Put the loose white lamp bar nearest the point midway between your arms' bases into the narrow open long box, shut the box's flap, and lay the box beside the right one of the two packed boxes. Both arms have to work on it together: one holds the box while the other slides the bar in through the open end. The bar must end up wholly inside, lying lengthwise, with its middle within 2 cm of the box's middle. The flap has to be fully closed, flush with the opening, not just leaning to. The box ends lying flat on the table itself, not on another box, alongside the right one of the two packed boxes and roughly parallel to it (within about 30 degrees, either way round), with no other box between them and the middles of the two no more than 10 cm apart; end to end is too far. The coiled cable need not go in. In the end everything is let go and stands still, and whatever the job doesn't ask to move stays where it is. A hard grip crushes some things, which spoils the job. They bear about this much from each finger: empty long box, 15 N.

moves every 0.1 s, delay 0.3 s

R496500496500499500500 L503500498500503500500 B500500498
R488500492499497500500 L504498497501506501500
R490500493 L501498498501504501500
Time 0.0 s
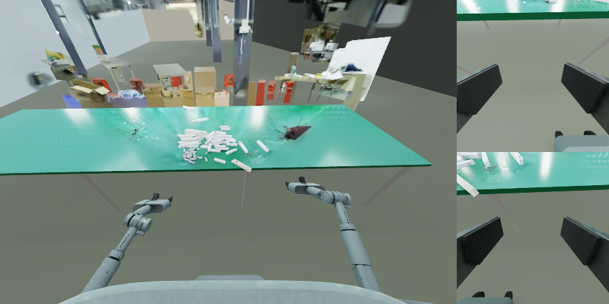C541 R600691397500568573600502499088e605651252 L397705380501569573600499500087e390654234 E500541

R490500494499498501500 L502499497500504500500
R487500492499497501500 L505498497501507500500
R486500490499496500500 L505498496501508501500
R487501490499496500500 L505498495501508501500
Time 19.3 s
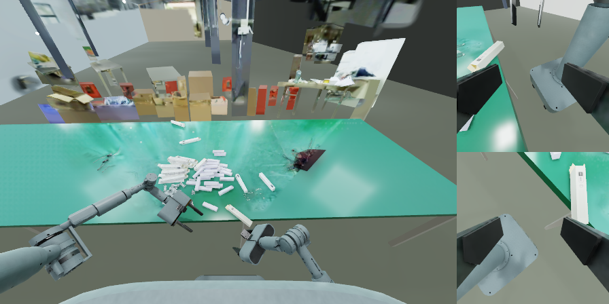C541 R518698313461587531562499579088e601656223 L463696333579549463458500409087e368624288 E500541

B520497500
B520497500
B520498500
B520498500
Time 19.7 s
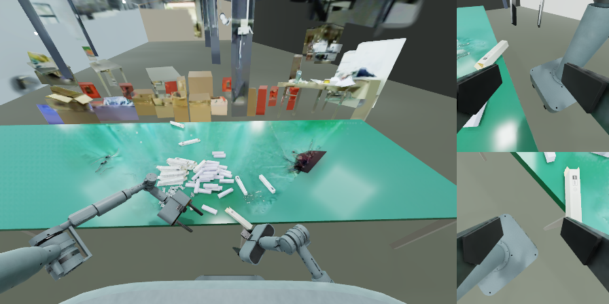C541 R515700315461587531562499578088e598657225 L460698336579549463458500409087e365625291 E500541

B520498500
B520497500
B520497500
B520497500
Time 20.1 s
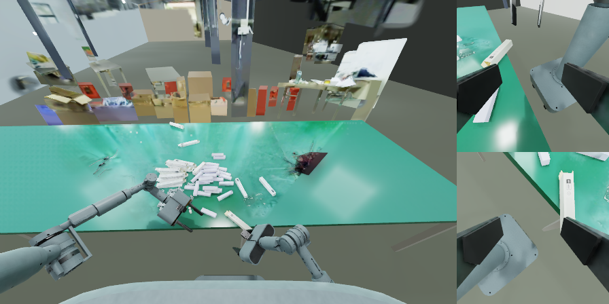C541 R514697316461587532562499578088e596655225 L459696337579549462457500410087e364623292 E500541

B520497500
B520497500
B520497500
B520497500
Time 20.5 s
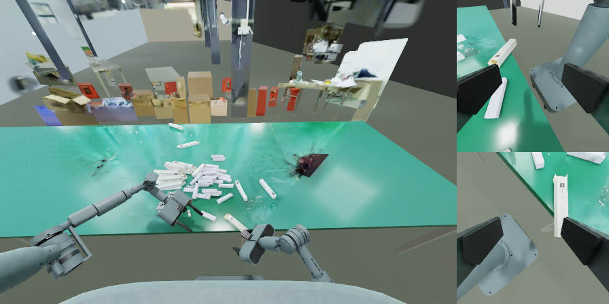C541 R513702315462587532563499578088e594660223 L458700336578549462456500410087e363628293 E500541

B520497500
B520497500
B520497500
B519497500
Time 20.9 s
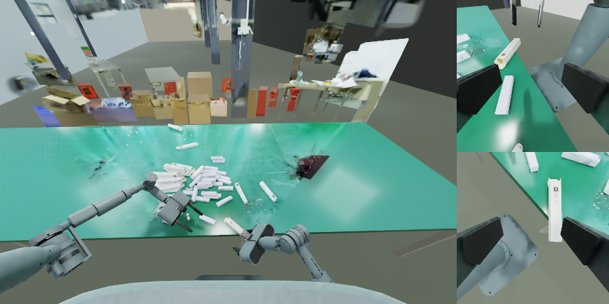C541 R520697316462587532563499578088e601655225 L464695337579549462457500410087e370623293 E500541

B519497500
B519497500
B520497500
B520497500
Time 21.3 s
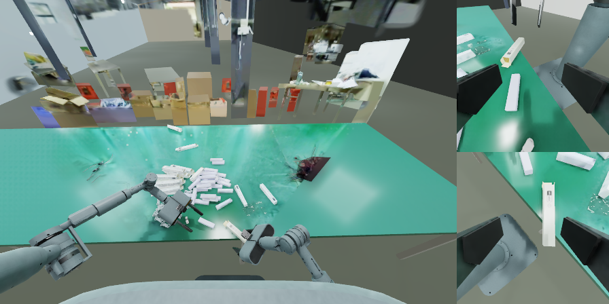C541 R513700316462587532563499578088e595657225 L458698337579549462457500410087e363626293 E500541

B520497500
B520497500
B520498500
B520498500
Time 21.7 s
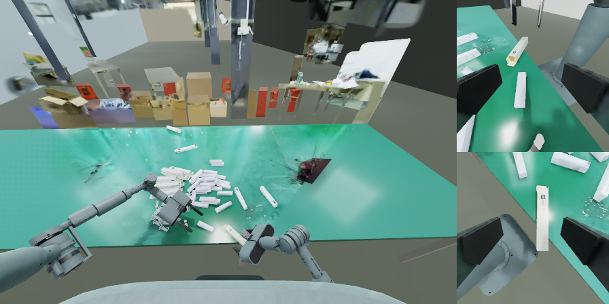C541 R515696316462587532563499578088e597654226 L460694337579549462457500410087e366622293 E500541

B520498500
B520497500
B515497500
B510498500
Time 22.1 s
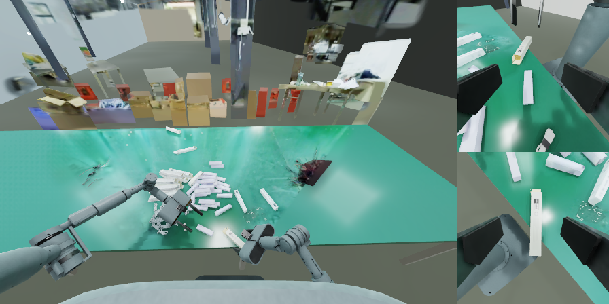C541 R514699315462587532563499578088e596656224 L458697335579549462457500410087e364625291 E500541

B505499500
hold
hold
hold
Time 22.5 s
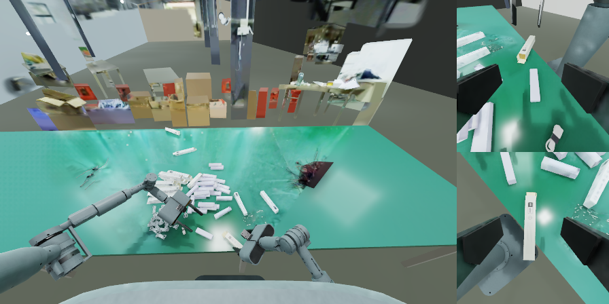C541 R515697316462587532563499578088e597654224 L460695337578549462456500410087e365622293 E500541

R500502499499500500495 L500503500500500500495
R500504498499500500495 L500505500500500500495
R501508498500501500495 L500509499500500500495
R501512497500501500495 L500512498500500500495
R501513495500501500495 L500514498500500500495
R502513495500501500495 L500514498500499500495
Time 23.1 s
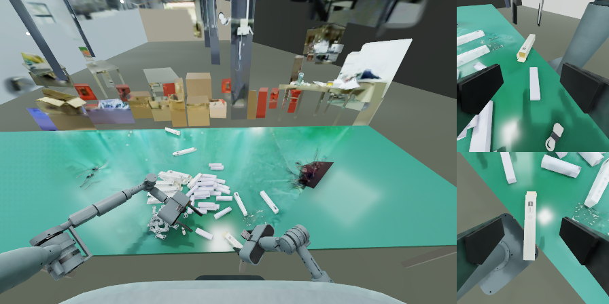C541 R515697316462587532563500578083e597654224 L460696337578549462457499410082e366623293 E500541

R502509497499500500495 L501508498500499500495
R502508497499500500495 L500507497500500500495
R502509498500501500495 L500510498500500500495
R501508498500501500495 L500509499500500500495
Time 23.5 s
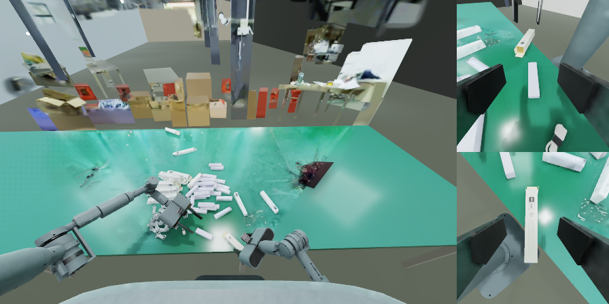C541 R515702314462587532564500577076e598654221 L459702336578549462457499410075e368624293 E500541

R501508497500500500495 L501508499500500500495
R501508498500500500495 L500508499500499500495
R501508498500500500495 L500508499500499500495
R501506499500500500495 L500506499500500500495
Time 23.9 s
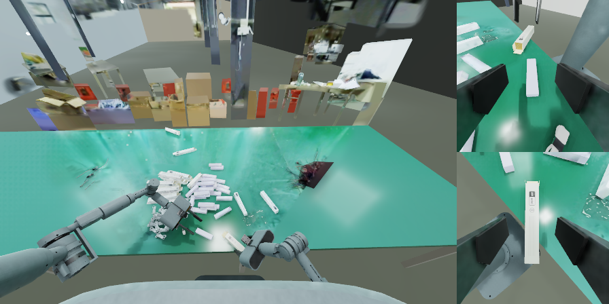C541 R516705313462587532565500576070e598654220 L459705335578550462457500410067e369625293 E500541

R501506499500500500495 L501505499500500500495
R500506500500500500495 L501506499500500500495
R501506500500500500495 L501506500500500500495
R501505499500500500495 L501505500500500500495
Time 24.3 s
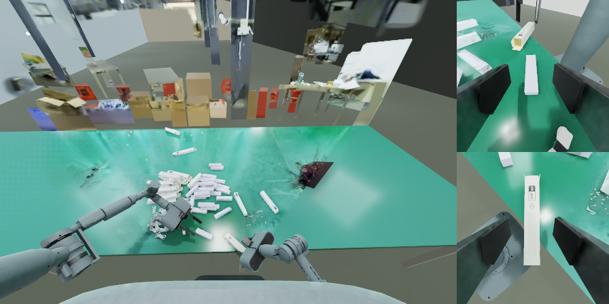C541 R516708313462587532565500576063e599654219 L459708335578550463457500409060e371626293 E500541

R500505499500500499495 L501504500500500500495
R500503500500500500495 L500503500500500500495
R500502500500500500495 L500503500500500500495
R500503500500500500495 L501503500500500500495
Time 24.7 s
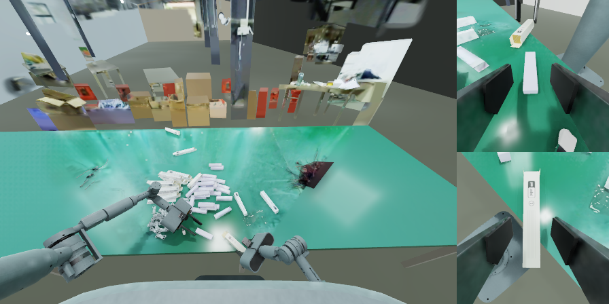C541 R516711313462587532565500576056e599653219 L460711334578550463458499409052e372626293 E500541

R500503500 L501503499500500500495
R500503500 L501503500500500500495
R500504500 L500504500
R500504500 L500504500
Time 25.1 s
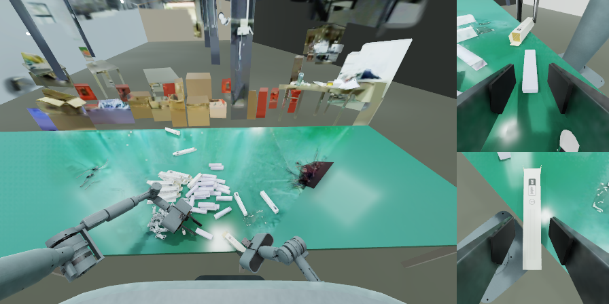C541 R516712313462587532565500576050e600653218 L460712334578550463458499409045e373627294 E500541

R500503499 L500503500
R500503500 L501503500
R501503500 L501503500
R501503500 L501503500
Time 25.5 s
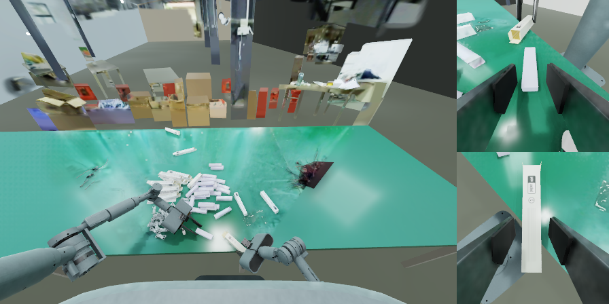C541 R516713313462587532565500576049e600653218 L460714334578550463458499409042e374627294 E500541

R500504500 L500503500
R500503499 L500503500
hold
hold
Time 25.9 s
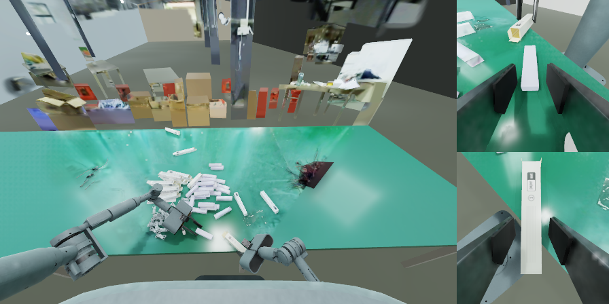C541 R516715313462587532565500576049e600653218 L460715334578550463458499409042e376627294 E500541

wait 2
R500501500500500500495 L501499501500500500495
R500501500500500500495 L502499501500500500495
R500501500500500500495 L502499501500500500495
R500501500500500500495 L501499501500500500495
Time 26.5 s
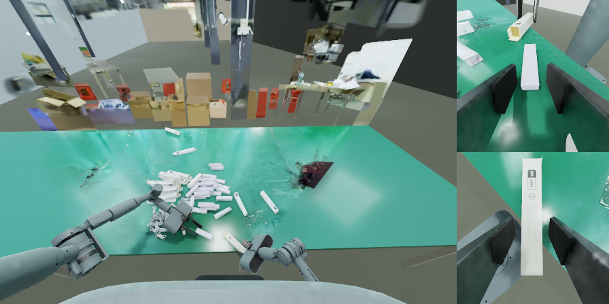C541 R516715313462587532565500576048e600653218 L460715334578550463458499409040e376627295 E500541

R500501500500500500495 L500500501500500500495
R500500500500500500495 L500500500500500500495
R500500500500500500495 L500500500500500500495
R500501500500500500495 L500500500500500500495
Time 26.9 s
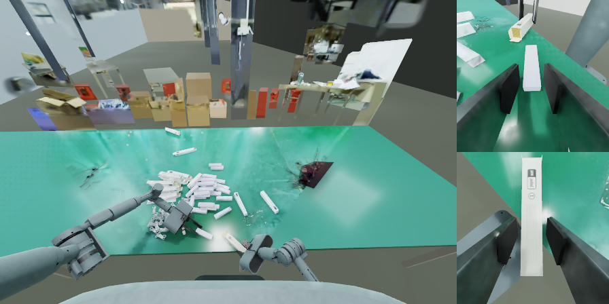C541 R516715313462587532565500576041e600653218 L461715335579550463458500409032e376627295 E500541

R500500500500500500495 L500500500500500500495
R499500500500501500495 L500500500500500500495
R500500500500500500495 L500500500500500500495
R500500500500500500495 L500500500500500500495
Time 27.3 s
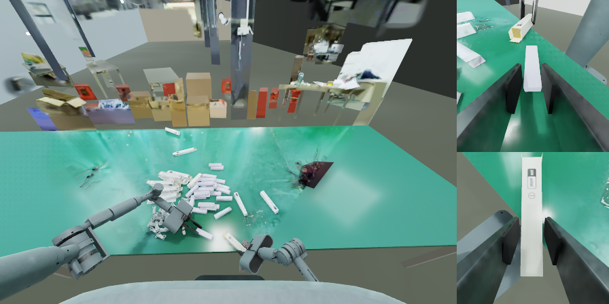C541 R516716313462587532565500576034e600653218 L461715335579550463458500409025e377627295 E500541

R500500501500500500495 L500500500500500500495
L500500500500500500508
hold
R500499500500500500495
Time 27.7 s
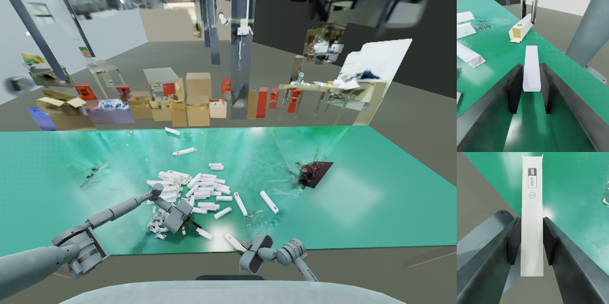C541 R516716312462587532565500576029e600653218 L461715335579550463458500409023e377627295 E500541

R500499500500500500508
R500495500 L500498500
R501491500 L500497500
R501490504500498500500 L500496500
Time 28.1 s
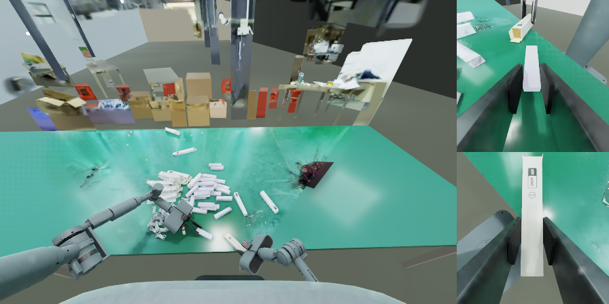C541 R516716312462587532565500576028e600653218 L461715335579550463458500409023e376627295 E500541

R502490507501497501500 L500495500
R503492511501496501500 L500493500
R504494512501494501500 L500492500
R503496509501496501500 L499495500
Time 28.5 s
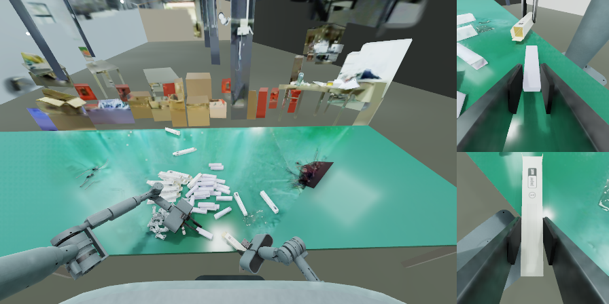C541 R516713313461587531563500578029e600654219 L461713335578550463457500410023e376627295 E500541

R504497508501496501500 L499495500
R504496510501494501500 L500493500
R504497508501497500500 L500495500
R503497509501497501500 L499496500501500501500
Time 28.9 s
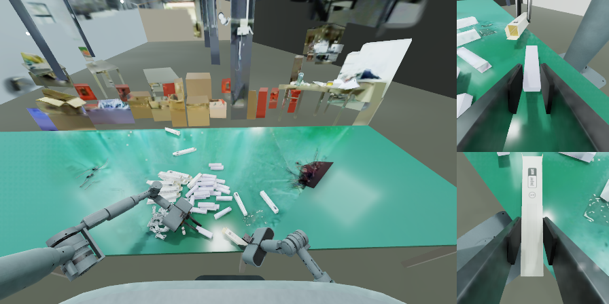C541 R517710317457585530557500582029e603654224 L461710336579550463458500409023e373626294 E500541

R503496511501494502500 L500493500
R504497508500496501500 L500495499
R504497508500497500500 L499496499500500502500
R504496511501495501500 L499494500
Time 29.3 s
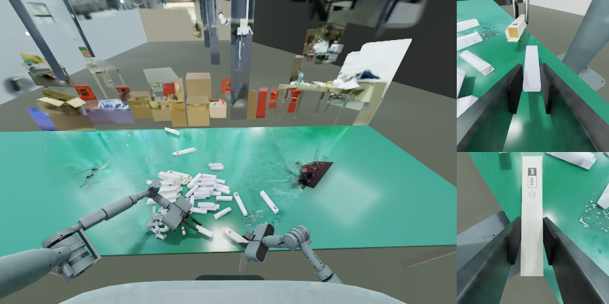C541 R518709320454584527551500586029e606654228 L461708336578550464458501409023e371626293 E500541

R503497508501496501500 L500495500
R504497508501496501500 L500495500501500501500
R504495511501494501500 L500493500
R504497508500497501500 L499495499
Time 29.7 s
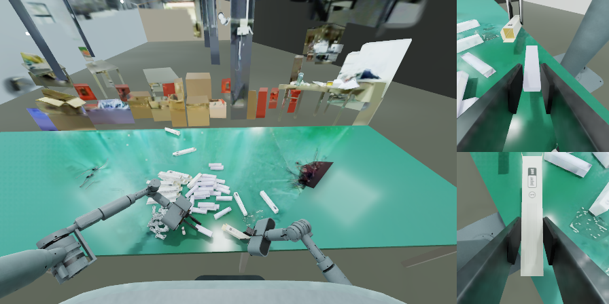C541 R520708324451584525546500589029e609653234 L461705336578552464458500409023e368625292 E500541

R503497508500497501500 L499495500501500502500
R503496510501494501500 L499494500
R503496508501496501500 L500495499
R503497507500497501500 L500496500
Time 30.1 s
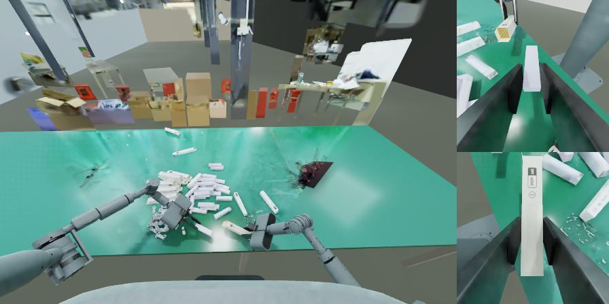C541 R521706327448582523540500591029e611653238 L461703336577553465458500409023e366625292 E500541

R503496509500496501500 L500494500500500501500
R503496509501496501500 L499495500
R503497508501496501500 L499496500501500501500
R503497507500497501500 L500496500
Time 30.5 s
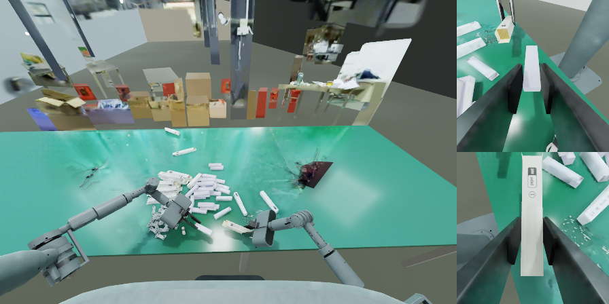C541 R522705330445582519534500594028e613652242 L461701336576554465458500409023e364624291 E500541

R502497507500497501500 L500495499
R502498506 L500496500500500501500
R502497505500498501500 L499497500
R502497504500497501500 L499497500e501503497
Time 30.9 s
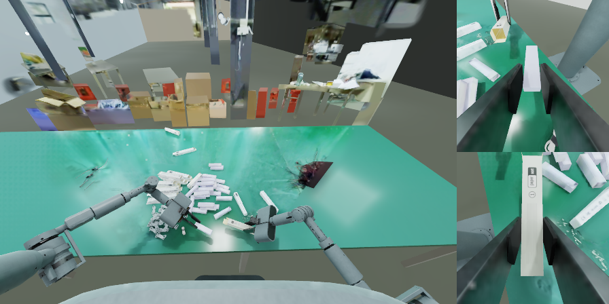C541 R523704334443580517529500596028e614651246 L461699336576555465458500409023e363623291 E500541

R502497505501497500500 L500497500e501503497
R501498505501498500500 L500498500
R501498504500498501500 L500497500
R501498502 L500498500
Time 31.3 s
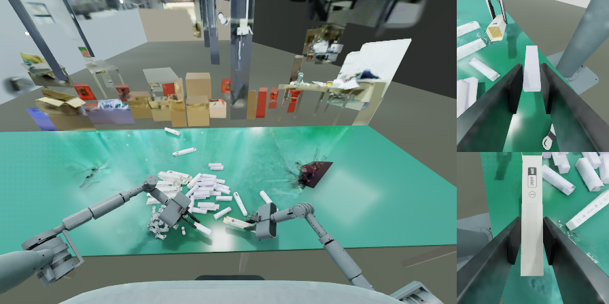C541 R524703336442580515526500597028e615651249 L460698335574557465458500409023e362623291 E500541

R501498502 L500498500
R500497501
R500496501 L500499500
R500497501500499500500 L500498500
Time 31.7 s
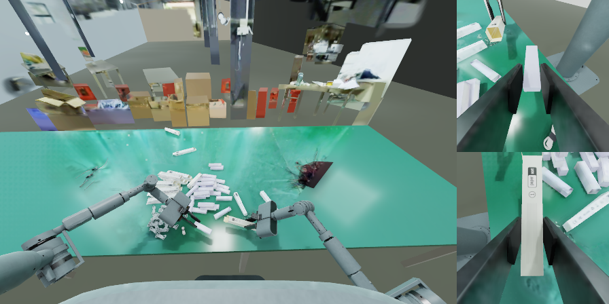C541 R525702337441579514523500597028e615650251 L461697336575557465458500409023e362623291 E500541

R501497501
R501496502 L500499500
R500497501500499500500 L500499499
R500496501 L500497499
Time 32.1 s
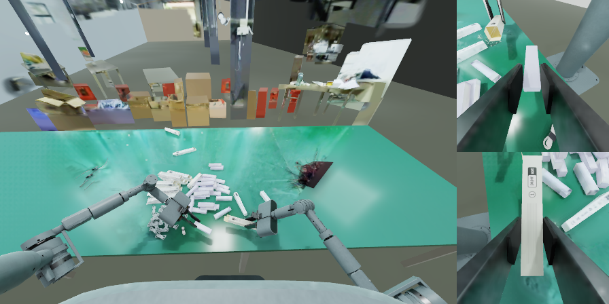C541 R525701337441579514523500597028e615650252 L461696335575557465458500409023e362623291 E500541

R500494500 L500497500
R500496500
hold
hold
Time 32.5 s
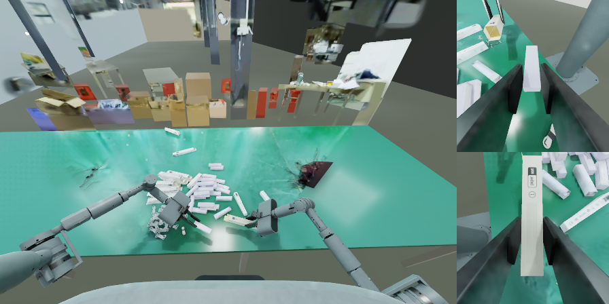C541 R525700338441579513522500598028e615650253 L461695335575557465458500409023e361623290 E500541

hold
L503498504501499501500e500499501
L512493515501494503500e501498503
L521486526501488504500e502497504
L525480531501486503500e502497505
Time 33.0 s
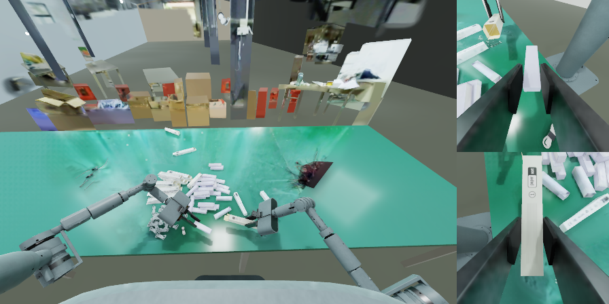C541 R525699338441579513522500598028e615650253 L461695336575557466458500409023e361622291 E500541

L524479528501488501500e503498505
L516485518501492500500e502498504
L507493507e501499502
L501498501
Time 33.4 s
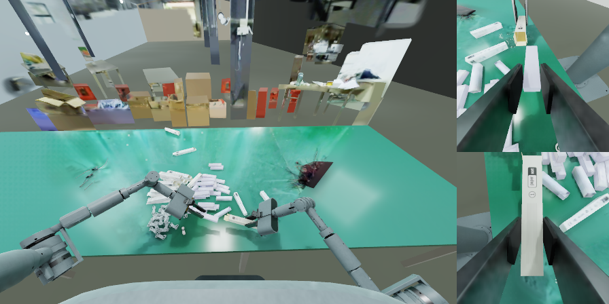C541 R525699338441579513522500598028e615650253 L469689347577560479475499403023e361621292 E500541

hold
hold
hold
L502502499
